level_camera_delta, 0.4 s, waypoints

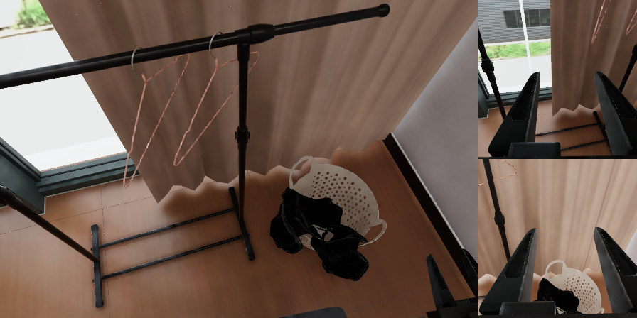R 327 514 112, -15 -1 99, 99 -8 14, 47. L -328 542 -10, -9 3 100, 100 -1 9, 47. Camera 1001, 0 87 50, 100 0 0

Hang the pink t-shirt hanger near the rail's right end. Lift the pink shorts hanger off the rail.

R458397619489498504492 L521470583484515505492
